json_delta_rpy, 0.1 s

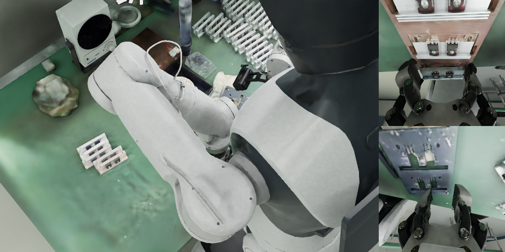R 245 -224 41, 0 0 -100, 43 -90 0, 44. L 184 59 49, -11 4 -99, -2 -100 -4, 93. Camera -182 448 1266, 38 -31 -87, -63 -78 0

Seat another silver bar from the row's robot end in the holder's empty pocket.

{"right": {"grip": 0.36}, "left": {"position": {"x": -0.2, "y": -1.7, "z": -0.6}, "grip": 0.60}}
